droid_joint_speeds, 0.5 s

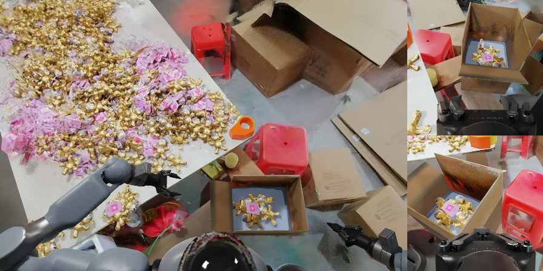R joints -137 46 96 105 37 -16 -67, 199 -479 404, 46 46 -75, 57 -81 -15, 0. L joints 20 -10 29 -117 -43 21 51, 323 140 407, 1 -70 -72, -99 -11 9, 71. Camera 78 20 1470, 42 2 -91, 5 -100 0

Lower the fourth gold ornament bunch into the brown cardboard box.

[0.00, 0.00, 0.00, 0.00, 0.00, 0.00, 0.00, 1.00, 0.15, 0.76, 0.17, 0.08, -0.16, -0.61, 0.05, 0.31]
